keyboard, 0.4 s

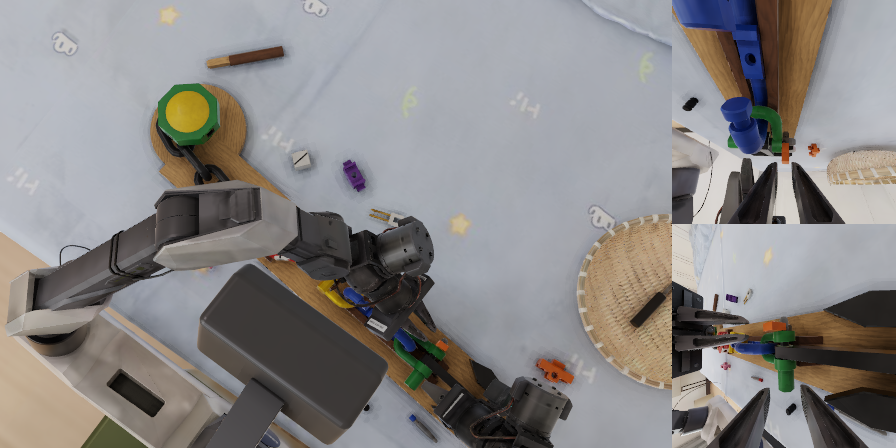R 144 1101 -45, -50 75 43, 57 66 -49, 30. L 131 1092 46, 58 65 -50, 63 5 78, 15. Camera 1190, 0 98 18, 100 0 0

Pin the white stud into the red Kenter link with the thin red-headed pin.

R> d1 f1 x1 L> x1
